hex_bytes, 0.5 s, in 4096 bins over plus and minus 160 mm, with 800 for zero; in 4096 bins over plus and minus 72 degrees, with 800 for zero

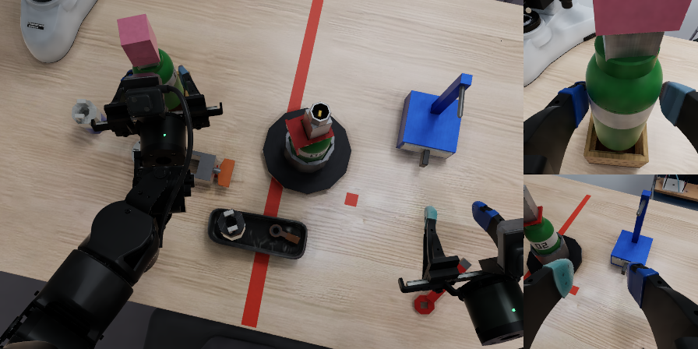R 218 610 76, -13 47 87, 99 0 14, 47. L -144 694 276, -13 35 93, 99 1 14, 54. Camera 821, 0 98 19, 100 0 0

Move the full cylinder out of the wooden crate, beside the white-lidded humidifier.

8008008008008008007D78797EF7D6804803807DBF
